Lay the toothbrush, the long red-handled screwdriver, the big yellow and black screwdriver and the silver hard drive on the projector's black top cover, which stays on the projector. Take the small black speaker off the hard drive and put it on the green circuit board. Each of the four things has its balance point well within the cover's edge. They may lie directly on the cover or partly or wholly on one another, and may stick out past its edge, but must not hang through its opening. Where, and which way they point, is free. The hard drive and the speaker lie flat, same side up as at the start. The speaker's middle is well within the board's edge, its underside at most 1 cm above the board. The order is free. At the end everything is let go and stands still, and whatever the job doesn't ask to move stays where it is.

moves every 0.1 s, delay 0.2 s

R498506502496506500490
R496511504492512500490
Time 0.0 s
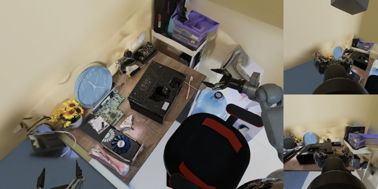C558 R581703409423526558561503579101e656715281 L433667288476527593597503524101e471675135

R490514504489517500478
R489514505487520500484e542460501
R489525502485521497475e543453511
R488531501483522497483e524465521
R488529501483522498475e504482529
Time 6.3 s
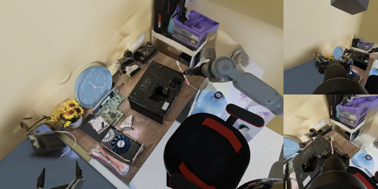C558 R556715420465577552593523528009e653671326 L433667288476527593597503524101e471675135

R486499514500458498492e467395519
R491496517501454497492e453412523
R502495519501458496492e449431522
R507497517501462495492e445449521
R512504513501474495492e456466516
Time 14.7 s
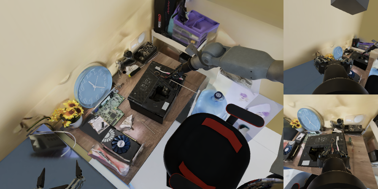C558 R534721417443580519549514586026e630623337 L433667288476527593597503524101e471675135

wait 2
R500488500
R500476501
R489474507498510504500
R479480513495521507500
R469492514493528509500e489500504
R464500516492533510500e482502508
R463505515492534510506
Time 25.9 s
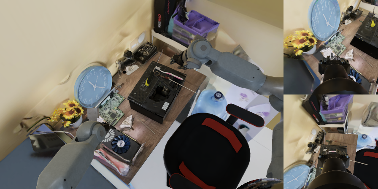C558 R544702422485585551587536466042e633654341 L449736351494586550599501510032e428636235

L496514507e507493516
L498508504500499500468e507487513
L498502501499499501468
L499500499499499500478
L499500499500500500489
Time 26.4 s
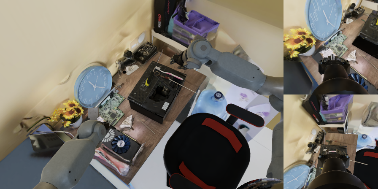C558 R544702422485585551587536466042e633654341 L448742354494586550599501511017e430635240

L498500499500500500489
L499500499500500500489
hold
hold
L501491504500498500490
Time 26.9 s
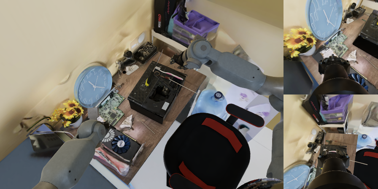C558 R544702422485585551587536466042e633654341 L447742354494586550599501511011e431634242

L502482509500496500490
L507484532501487500490
L510493550501478501490e529499556
L514500558500476501490e537508566
L509500557500475501490
L503514540501483500490
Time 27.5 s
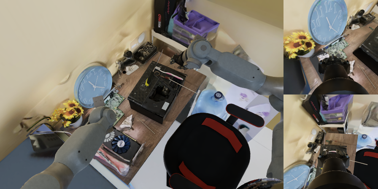C558 R544702422485585551587536466042e633654341 L451738367482587547594501534011e437634254

L501525524502492500490e512535521
L495528507500496500490e500535506
L499521503
L499506503501500500517
L500501502501500500517
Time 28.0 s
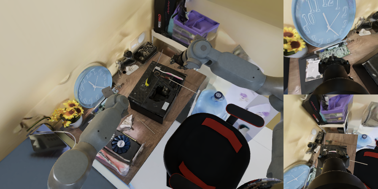C558 R544702422485585551587536466042e633654341 L453748380473587542585502552012e447647270

L500499501500500500515e498507498
L500499501500500500505e498507498
hold
hold
hold
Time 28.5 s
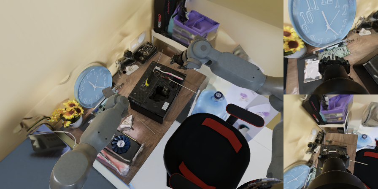C558 R544702422485585551587536466042e633654341 L454749381473587542585501552027e447649270

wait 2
L500489500500500500510
L500478499500500500510
L498473490501498500533
L496476479500497500527
L492488463499494500534e477501472
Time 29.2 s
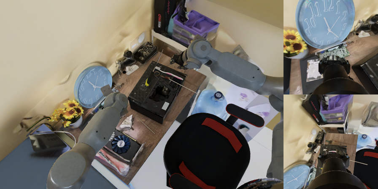C558 R544702422485585551587536466042e633654341 L452743380472586542585501553039e445647268

L490495455500492500520e474507466
L492503452500492499525
L493501456500493499517
L496499467500495499516
L497500477500497500508
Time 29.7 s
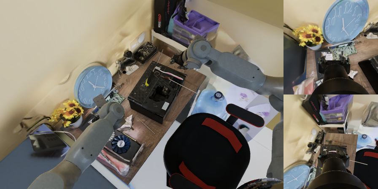C558 R544702422485585551587536466042e633654341 L446738361466586538577502564083e436646255

L501501489e495506492
L501501496e498507496
L503500500
L502499500
hold
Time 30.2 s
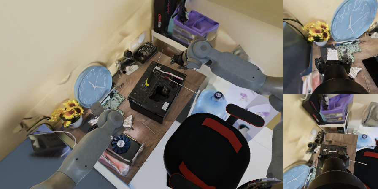C558 R544702422485585551587536466042e633654341 L444738353465586537574501568095e432648249

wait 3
L496508503500499500500
L492516506500498500500
L490519508
L491517507
L494509504500499500462
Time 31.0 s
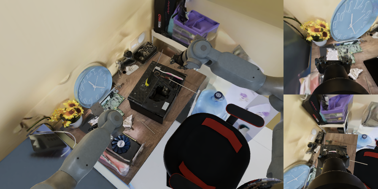C558 R544702422485585551587536466042e633654341 L443742355465586536573501568095e432649250

L498503501500499500462
L500500501500500500470e500506500
L500500501500500500486e500506499
L499500501500500499486
L499500501500500500486
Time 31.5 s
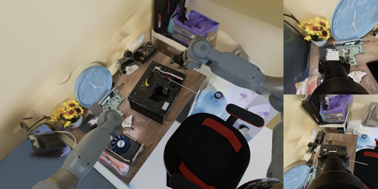C558 R544702422485585551587536466042e633654341 L441745356464586536573501569072e433652251

hold
L501488501500501500490
L503476501500503500490
L514460510501517500490
L525454515500531500490
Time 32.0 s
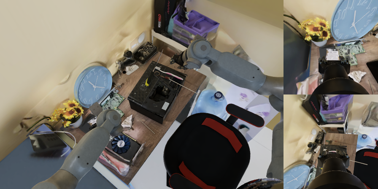C558 R544702422485585551587536466042e633654341 L441743356465586536573502568072e433651250

L533456520501532500490
L536463522501529500490
L544472524500527499490
L544474527500524500490e514473519
L546480529501523500490e522461526
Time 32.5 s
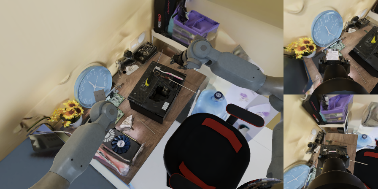C558 R544702422485585551587536466042e633654341 L456724364486587548597501525072e433641248

L544484528501522501490
L543495527501520501490
L545498529502519500490e528483530
L545502528502518499490e529489530
L543501529502517500490
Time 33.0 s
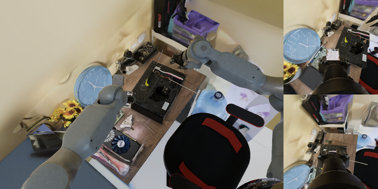C558 R544702422485585551587536466042e633654341 L480716378508585551599500484072e443627260

L531505522502512500490
L520509515501508500490
L508513507501503500490e515494511
L503516503e513492509
L498511499499500501517
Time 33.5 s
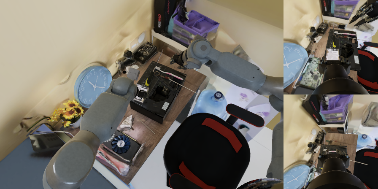C558 R544702422485585551587536466042e633654341 L497720389520584550593500462072e453626271

L500504499499500500517
L501498501500500500514
L501499500500500500505e503496501
hold
hold
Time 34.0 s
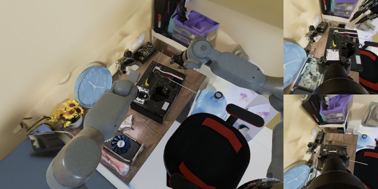C558 R544702422485585551587536466042e633654341 L497723389520584550593501462087e457624273

hold
hold
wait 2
L501491500
L500481500
L498467497503500499500
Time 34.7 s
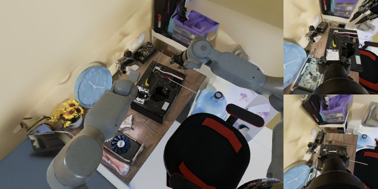C558 R544702422485585551587536466042e633654341 L497722389520584550593501462087e457622273

L497460493505500498500
L496460490506500497500e494471476
L499463490506501497500e497471477
L496476490504500499500
L497485493
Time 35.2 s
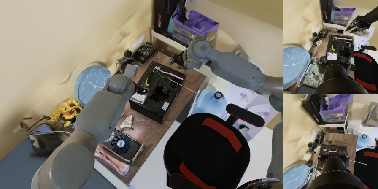C558 R544702422485585551587536466042e633654341 L496705387523580556592501462087e455614266

L499494496
L499496499
hold
hold
hold
